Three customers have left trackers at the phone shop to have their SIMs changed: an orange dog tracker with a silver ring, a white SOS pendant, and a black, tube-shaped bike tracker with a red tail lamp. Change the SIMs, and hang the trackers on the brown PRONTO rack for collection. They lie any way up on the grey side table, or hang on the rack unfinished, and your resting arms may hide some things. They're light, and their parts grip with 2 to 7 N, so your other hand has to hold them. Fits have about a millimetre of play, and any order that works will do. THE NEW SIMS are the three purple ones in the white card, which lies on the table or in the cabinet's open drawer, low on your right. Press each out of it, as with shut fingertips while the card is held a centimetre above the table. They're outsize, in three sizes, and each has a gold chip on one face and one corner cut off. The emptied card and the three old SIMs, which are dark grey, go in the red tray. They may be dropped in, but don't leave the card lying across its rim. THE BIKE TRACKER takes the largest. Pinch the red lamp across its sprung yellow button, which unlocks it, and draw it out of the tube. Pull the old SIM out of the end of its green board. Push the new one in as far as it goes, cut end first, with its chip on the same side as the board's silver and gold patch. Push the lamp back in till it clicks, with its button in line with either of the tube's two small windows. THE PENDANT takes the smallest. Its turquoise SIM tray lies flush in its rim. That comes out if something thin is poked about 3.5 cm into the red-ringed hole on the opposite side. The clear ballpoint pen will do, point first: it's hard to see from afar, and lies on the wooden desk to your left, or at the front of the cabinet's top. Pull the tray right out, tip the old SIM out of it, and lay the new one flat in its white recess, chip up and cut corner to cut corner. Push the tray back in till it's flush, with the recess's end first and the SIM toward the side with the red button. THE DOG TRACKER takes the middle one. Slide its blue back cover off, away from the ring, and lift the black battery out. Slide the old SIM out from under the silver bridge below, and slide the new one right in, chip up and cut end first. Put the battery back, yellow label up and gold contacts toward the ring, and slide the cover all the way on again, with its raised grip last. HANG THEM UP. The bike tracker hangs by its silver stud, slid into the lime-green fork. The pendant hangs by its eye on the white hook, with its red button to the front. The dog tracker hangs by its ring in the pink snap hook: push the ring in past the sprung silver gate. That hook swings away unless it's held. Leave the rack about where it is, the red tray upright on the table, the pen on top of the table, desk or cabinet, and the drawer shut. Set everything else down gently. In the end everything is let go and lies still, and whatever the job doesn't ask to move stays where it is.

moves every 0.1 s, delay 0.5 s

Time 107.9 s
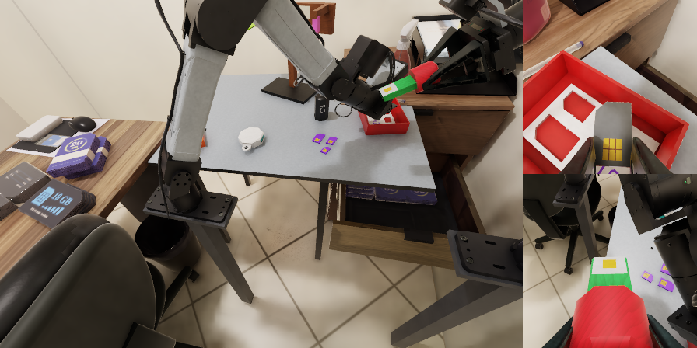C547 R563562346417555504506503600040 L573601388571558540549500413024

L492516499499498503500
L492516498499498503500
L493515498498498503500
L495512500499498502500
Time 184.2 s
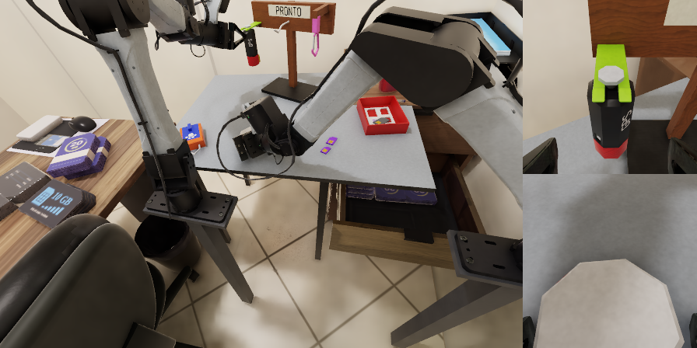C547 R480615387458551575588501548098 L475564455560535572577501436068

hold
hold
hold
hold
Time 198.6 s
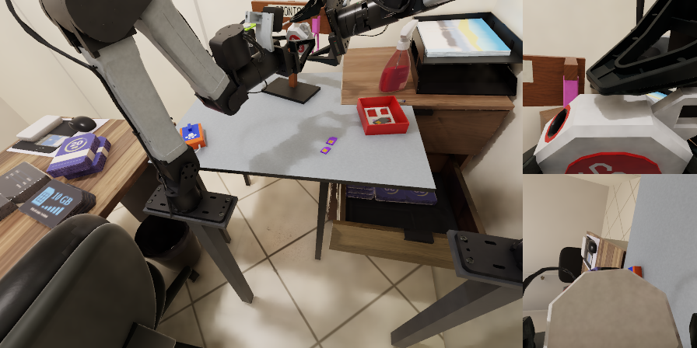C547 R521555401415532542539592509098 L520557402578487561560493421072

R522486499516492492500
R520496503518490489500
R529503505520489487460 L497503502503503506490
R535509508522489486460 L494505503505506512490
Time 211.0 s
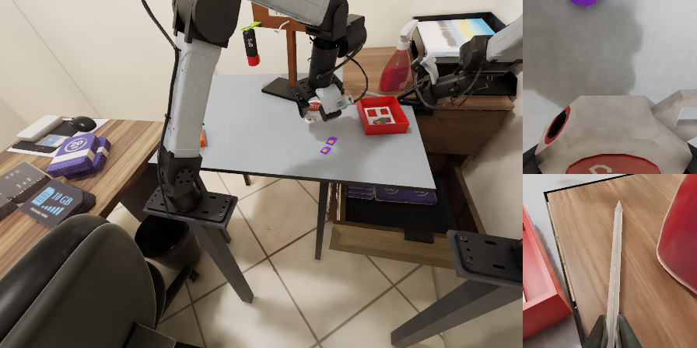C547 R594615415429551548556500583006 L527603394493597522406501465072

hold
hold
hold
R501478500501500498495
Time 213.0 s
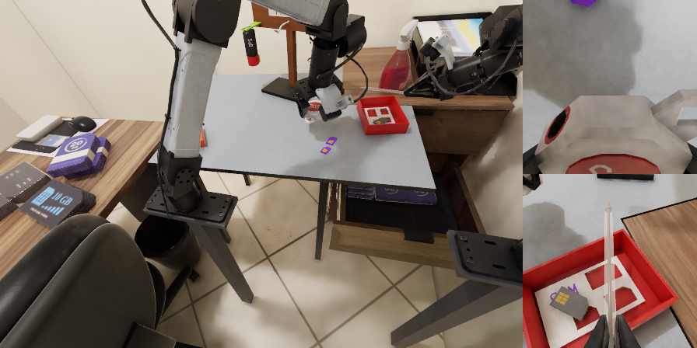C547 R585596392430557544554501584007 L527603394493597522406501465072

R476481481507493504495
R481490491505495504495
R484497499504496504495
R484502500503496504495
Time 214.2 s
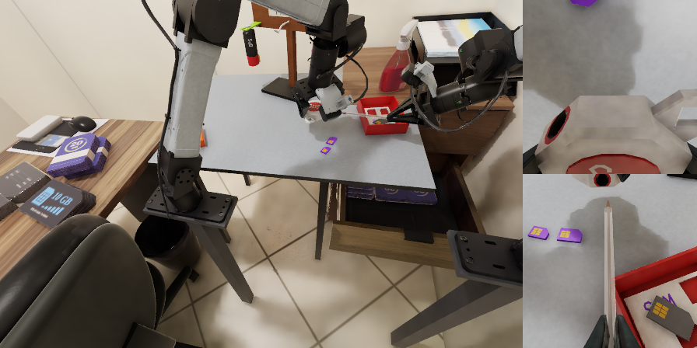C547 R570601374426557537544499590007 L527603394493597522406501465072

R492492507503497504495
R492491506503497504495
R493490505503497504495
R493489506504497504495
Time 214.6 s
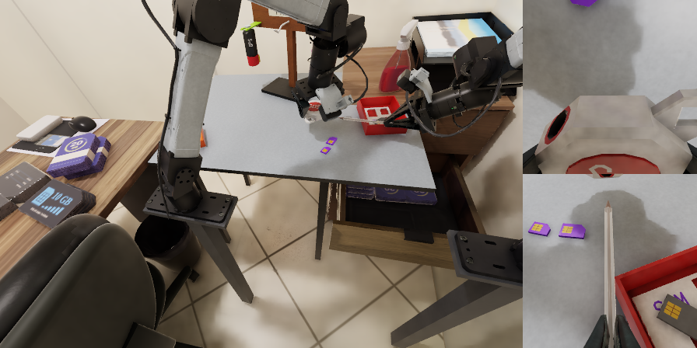C547 R568604374426557536544501590006 L527603394493597522406501465072

R493489505504497505495
R493489505503497505495
R494490503502497505495
R495491503502497504495
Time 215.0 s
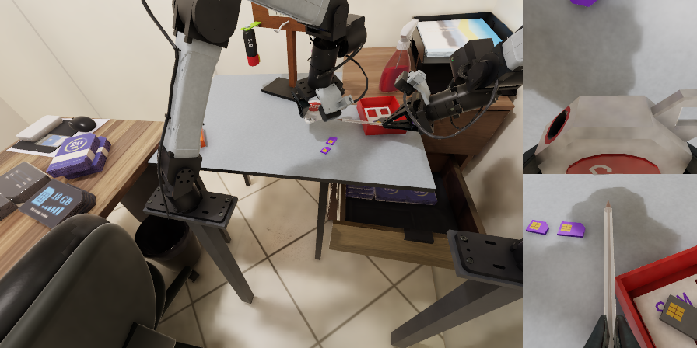C547 R568605374427558536544501590006 L527603394493597522406501465072

R497492504502498502495
R498493505
R499496504
R500498502
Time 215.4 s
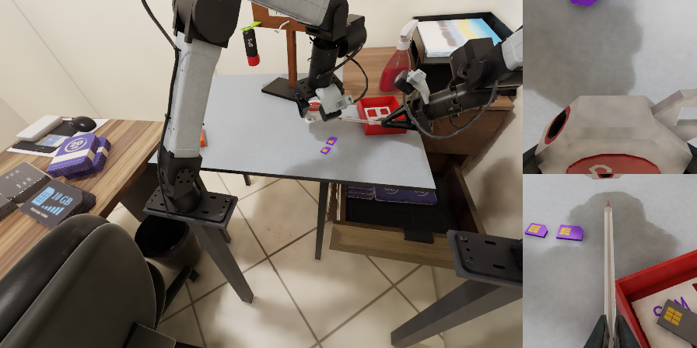C547 R567604374426556536544500590006 L527603394493597522406501465072

hold
hold
hold
R497500502
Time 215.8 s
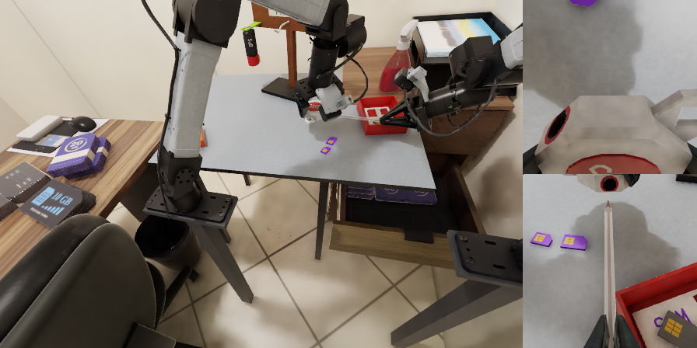C547 R566602375424554536542500591006 L527603394493597522406501465072

R495499503501499500495
R493499505
R496499505
R496500505
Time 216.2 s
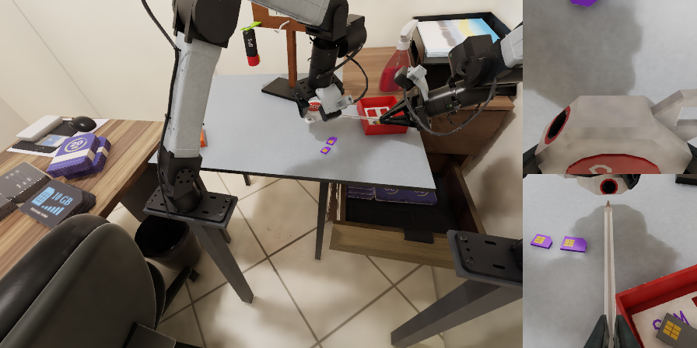C547 R566602375423554535542500591006 L527603394493597522406501465072

R496500506
R494500507500500499495
R496500506
R500501505
R502503502
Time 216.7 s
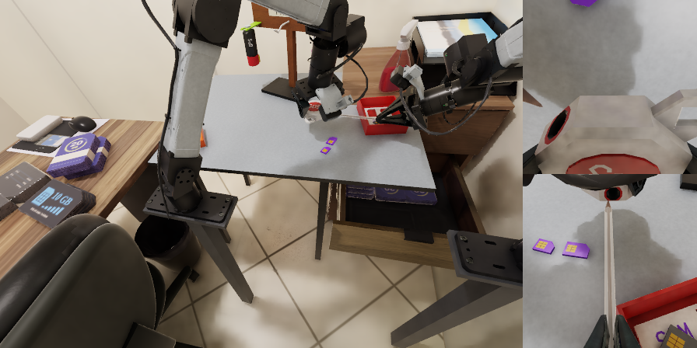C547 R564602376423553534540499592006 L527603394493597522406501465072

R502503502
R502503502
R502503502
R502502502
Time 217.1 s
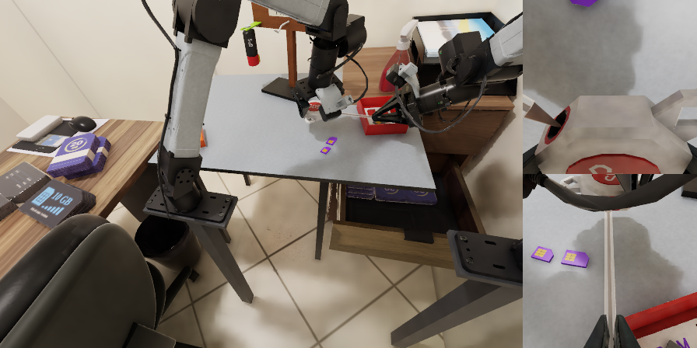C547 R562601377422552534539499592006 L527603394493597522406501465072

R501501501
hold
hold
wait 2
R497500501
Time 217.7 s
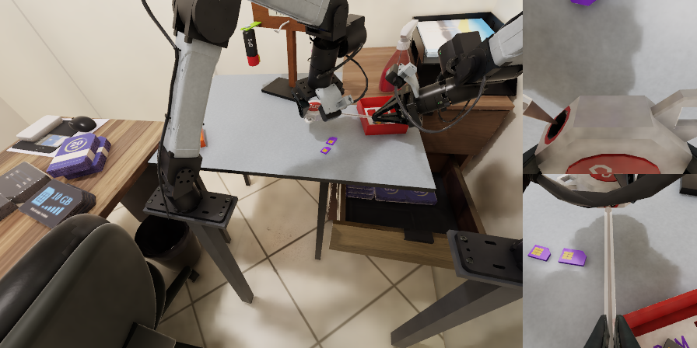C547 R562601378423553534540499592006 L527603394493597522406501465072

R495500502
R493500503
R493499505
R493499505
R493499505
R495500504
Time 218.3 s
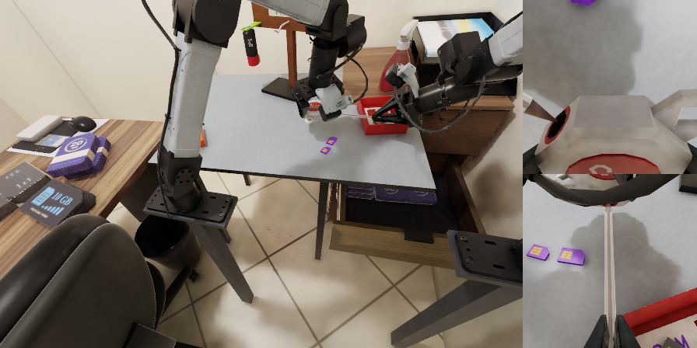C547 R562602378423554534540499592006 L527603394493597522406501465072

R498500502
hold
hold
hold
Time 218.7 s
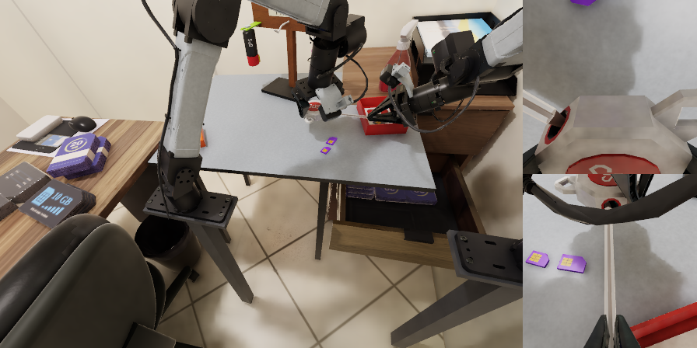C547 R559601379423554534540499592006 L527603394493597522406501465072

R497500503
R494500504
R494500503
R494500503
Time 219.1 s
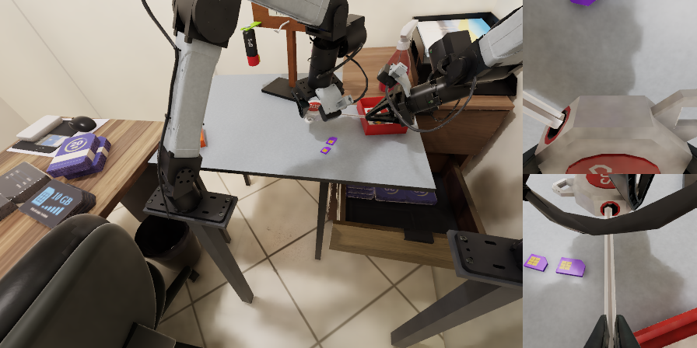C547 R558601379423554534540500592006 L527603394493597522406501465072

R493499504
R493499503
R492499504 L502501498
R491499504 L503501497
R491499504 L504501497498500498490
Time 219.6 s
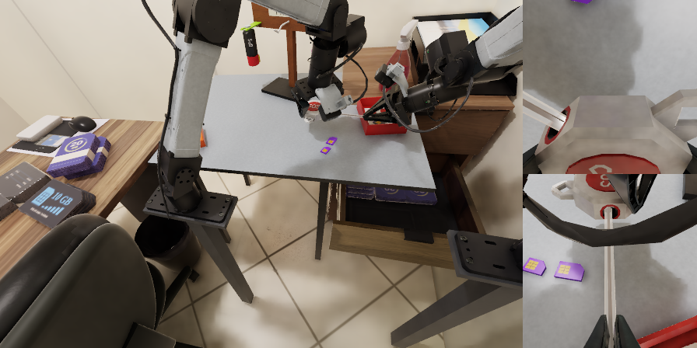C547 R557602380423554534540499592006 L527602394492597523406501465072

R493499503 L505501496498501498490
R495498502 L505500496498501498490
R497498502 L504500498
R497498502 L503500498
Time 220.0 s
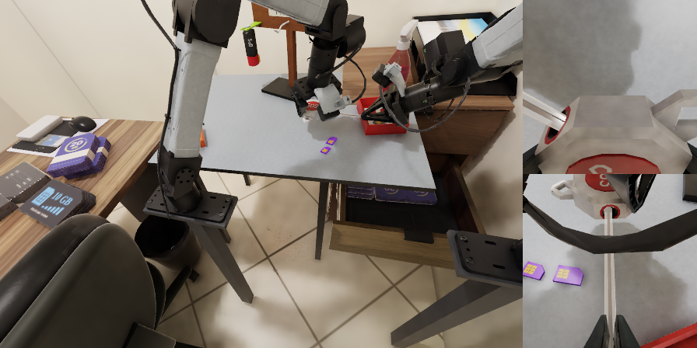C547 R556602381423554534541500591006 L525602395490597524407499464072

R497498502 L503500498
R498499501 L502499499
hold
hold
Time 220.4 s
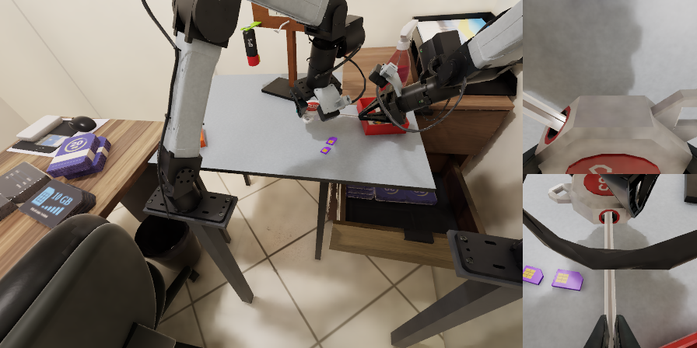C547 R554602381423554534541500591006 L526603395491597522407499464072

hold
hold
L502499500
L502499500
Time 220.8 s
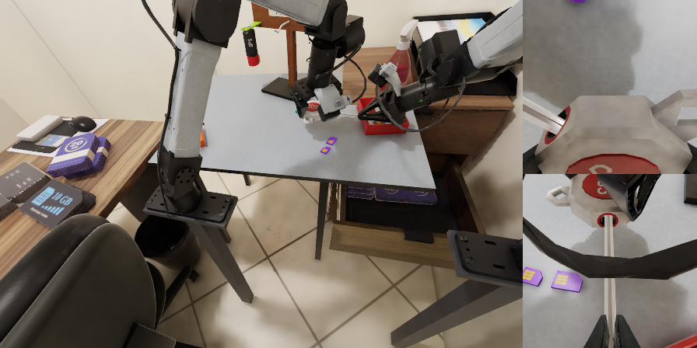C547 R554602381423554534541499591006 L526603394492597521407500464072

L502499499
L502500499
L502499499
R513497494500500502495
R526494488
R525494487
R527494486 L498499503
R529494486503501501495 L492499507501498502490
R534494484503502501495 L491499508502498502490
R535494482503502501495 L492500508502498502490
R530479486503501500495 L492500506502498502490
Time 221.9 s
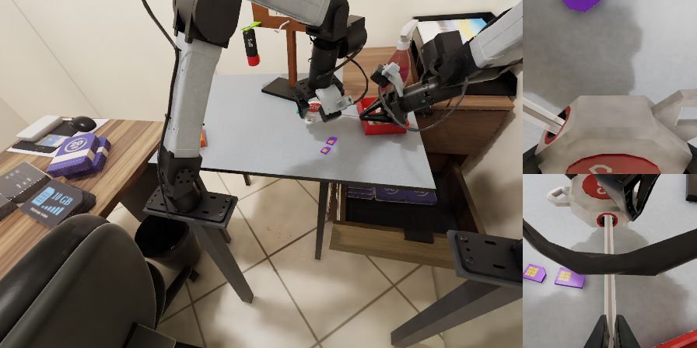C547 R556602380422554533540502592006 L528603393493598521406501466072

R524466488504500500495 L492500506501498502490
R520456495507500499495 L493500505
R514467502508500499495 L495500504
R509485501505500499495 L496500501
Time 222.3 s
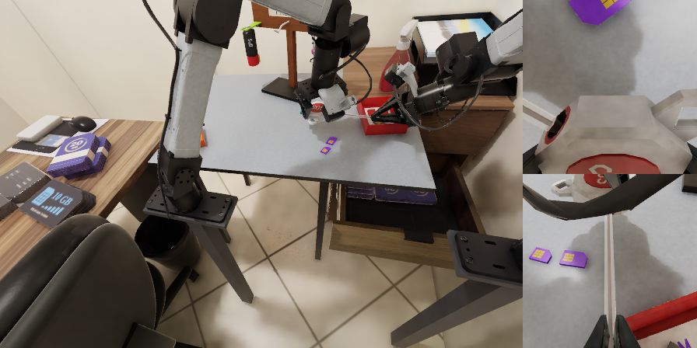C547 R563601378422553533540502592006 L529603392495598520406502467072

R506499497 L494489503500492498490
R507500496 L490478506498484495490
R507500496 L490469509498477492490
R507500496 L497460511500473488490
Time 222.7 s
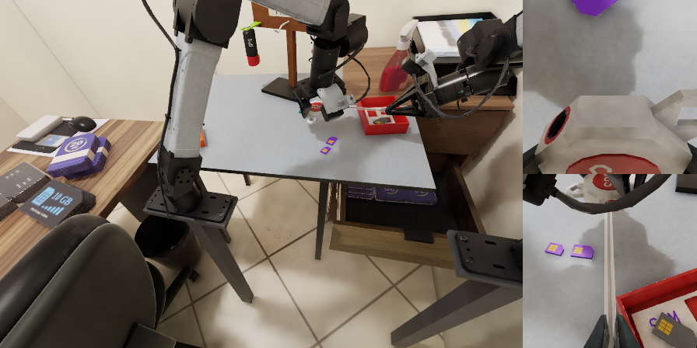C547 R568594375422554533540502592007 L528603394494598521406502465072

R507500496 L501456508501471486490
R507500496 L502456505500471486490
R506500497 L500458504499470487490
R505499498 L499460504499469488490
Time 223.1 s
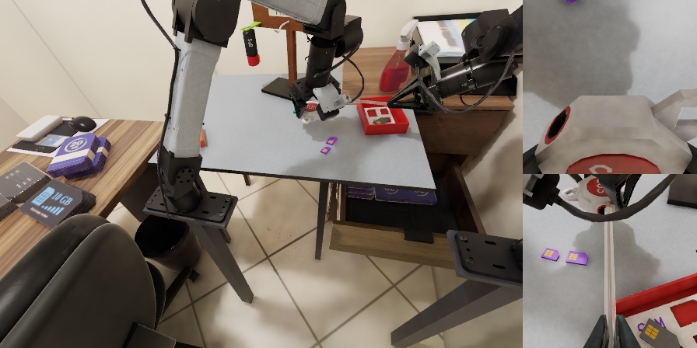C547 R568591376422553534539499592007 L523602394489598518409498458072

R503499497 L498462503499469488490
R501499497 L498463503499469488490
R500499497 L496465503499469489490
R500499497 L495468504499469489490
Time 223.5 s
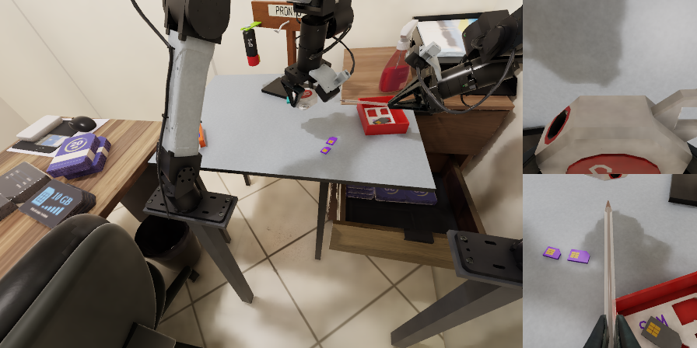C547 R569592376422553534539500592007 L519592397490598514424501436072

R500500497 L493472504499469490490
R500502497 L492475503499469490490
R498506488498501500494 L493480501500474492490
R496509482497503499494 L496484499500480493490
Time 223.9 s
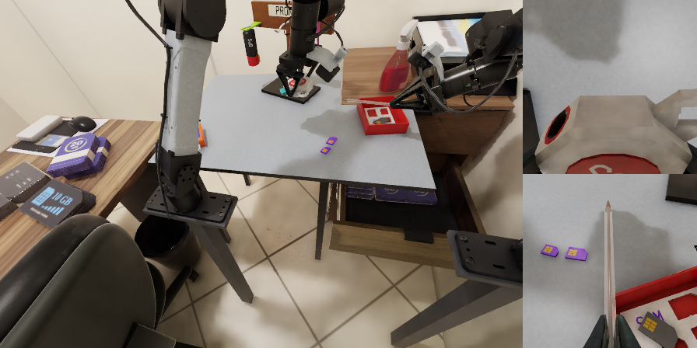C547 R570592376423553534540499592007 L516584398490599509446502416072

R496508481498503499494 L498487497500486494490
R496507485498504499494 L499490496499489495490
R497508488497503498494 L499491495499491495490
R497508491497503498494 L499491495499492496490
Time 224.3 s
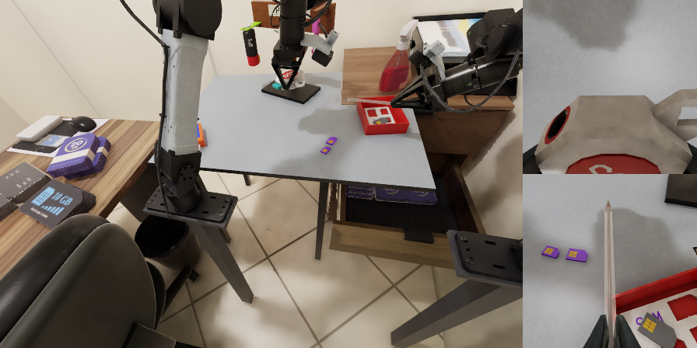C547 R570591375422553534540499592007 L511580400491600504472502404072

R498507493498503498494 L499492494499493496490
R497507493498503498494 L499493494499494496490
R497507493497503498494 L498493494499494496490
R496507494497502498494 L498493495499494496490
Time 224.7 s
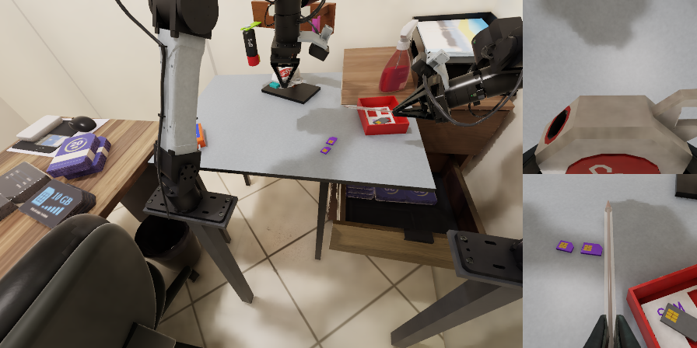C547 R569593368423553536542500591007 L509579401492600503486502401072

R496506495498502499494 L499493495499495496490
R496505498 L501493495499496496490
R497504499 L501492495500497496490
R497503500 L502492495500498496490
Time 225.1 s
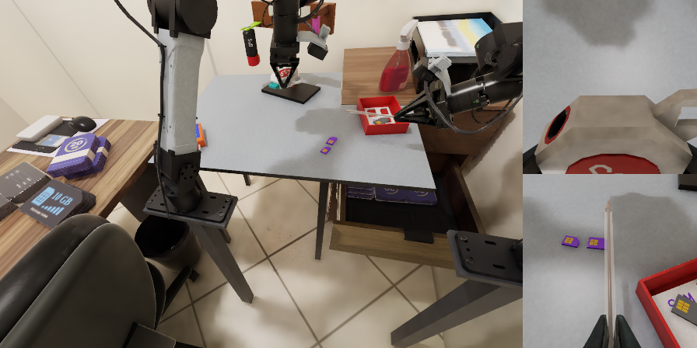C547 R569594365424554537544501590007 L508579401492600502491501400072

R497503500 L501492495500498497490
R497503500 L502493496500498497490
R497504500 L501497497
R497503501 L501500498
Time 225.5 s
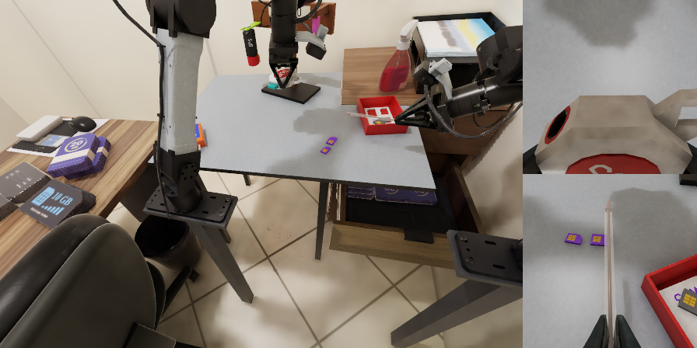C547 R569595364425554538546502589007 L507579401492600501493500400072

R498503501
R499502500
hold
hold
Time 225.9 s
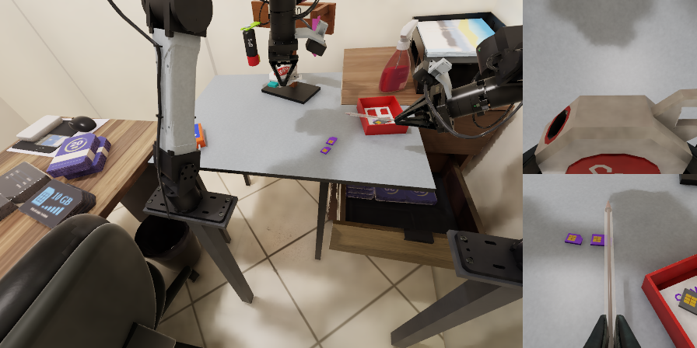C547 R569595364425554538546502589007 L507577400495600501495501400072

hold
hold
R496504486500503500494 L496502502499495500490
R493507472499507500494 L492503503499490499490
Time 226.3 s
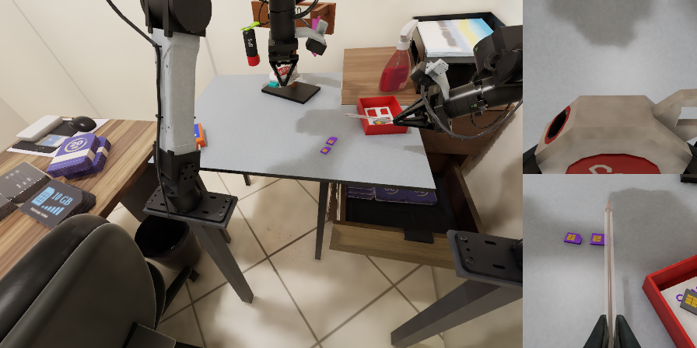C547 R568595364426555538546502589007 L507577399495600501496500400072

R490507461498510500494 L489504505499486499490
R493504471497510500494 L490502504499487499490
R484501487497513501494 L491500504500486498490
R473499501497516501494 L489501504500483498490
R469500504495518501494 L488502504500482498490
R474501513493520501494 L489502504499482498490
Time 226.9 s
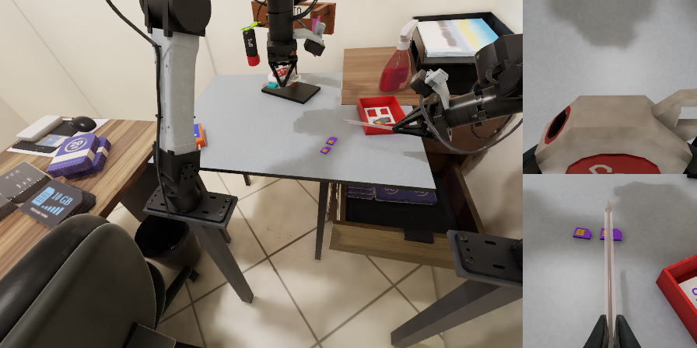C547 R566597357427555541549500587007 L505578399495600499501499400072

R479499524494521501494 L491503502499483498490
R479497532496520501494 L493503501499483498490
R485494532498517500494 L495502501500486499490
R480490533501516501494 L496502501500486499490
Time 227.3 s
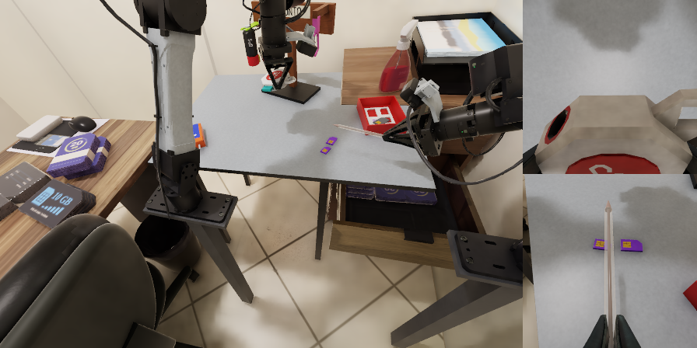C547 R555596352430552548555496584007 L500580400495600496519497402072

R473491531501516501494 L497503500499485499490
R466494530501516501494 L496505500499483499490
R475494528502515500494 L498504501499486499490
R475495526502515500494 L499504499499485500490
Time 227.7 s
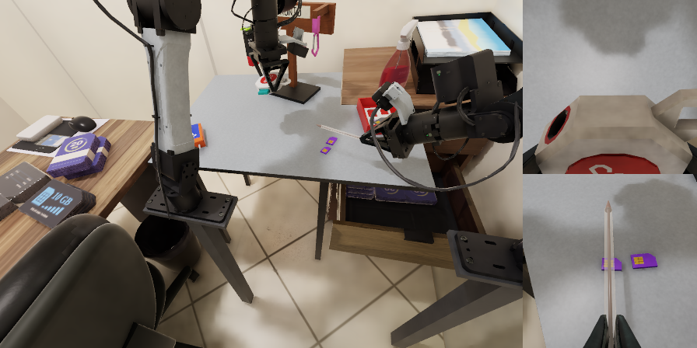C547 R546597354436555553564500577007 L497581400496600493533495406072

R471497524502515501494 L501504498499484500490
R463497524503515501494 L501506496498482500490
R475496521503513501494 L502504498499486500490
R476498519503514501494 L506504495499487500490
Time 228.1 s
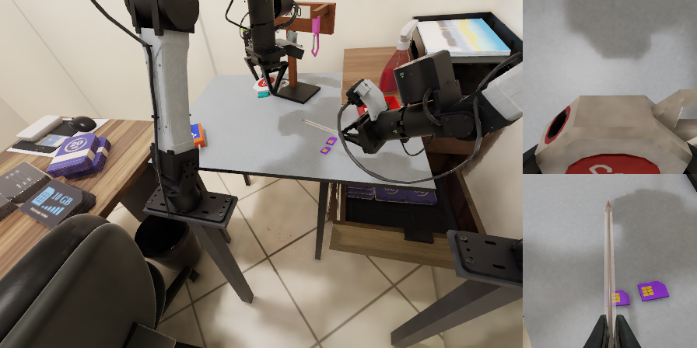C547 R534597360441556559571501570007 L495583399496599490548493413072

R472501518502514501494 L511504491499487500490
R462505516502513500494 L515506487498486500490
R476502515502511500494 L513504490499490500490
R477502515502512500494 L514503489499489500490
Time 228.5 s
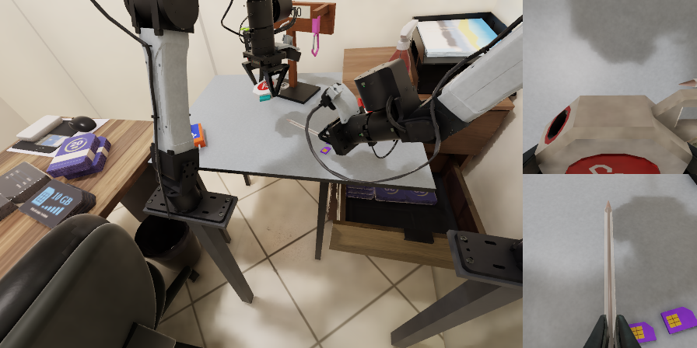C547 R524599363447556563576500565007 L495585398496599487559492420072

R473504515502514500494 L513504490499486500490
R461506514503514501494 L514505488499484501490
R474503512503511501494 L512503491499488500490
R476503513503512501494 L512502490499487500490
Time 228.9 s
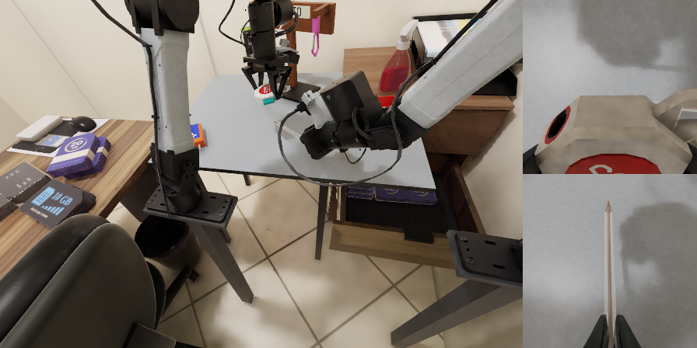C547 R513602364452556567581500558007 L496587396497599485570491429072

R473504514503513500494 L513503490499486500490
R462506513503514500494 L514504487499484501490
R473504510503511501494 L512502490499488501490
R482507513503510502494 L512501490499486501490
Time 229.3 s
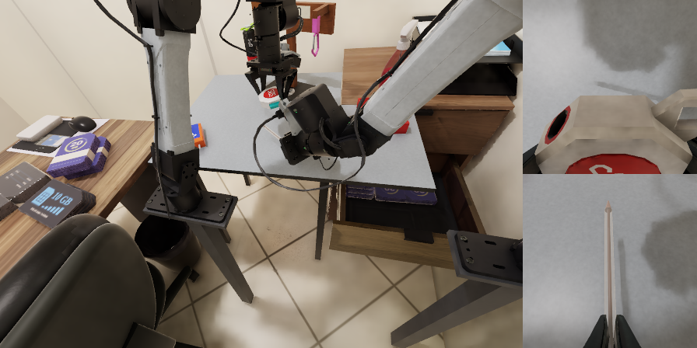C547 R501605365458556571586499551007 L499588392498598482580491441072

R488511516503510502494 L513501490499484501490
R488513515503508501494 L513502489499485502490
R492515511503506501494 L511502494500491502490
R495512509503504501494 L508501499501496501490
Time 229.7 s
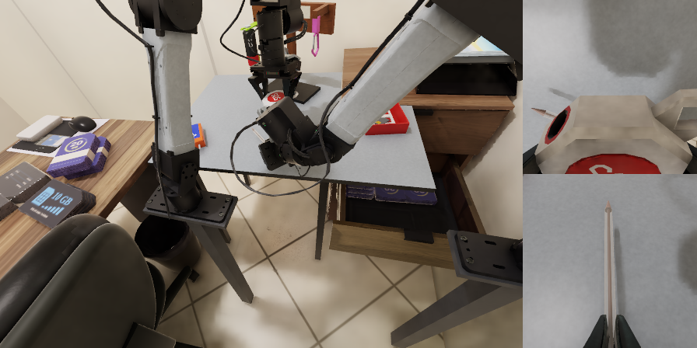C547 R492608366464557574589498545007 L501590390499598480587491451072

R496510509503504501494 L506502503
R497507508503503500494 L506502504
R498508508502503500494 L506502504
R500510507501503499494 L506502503
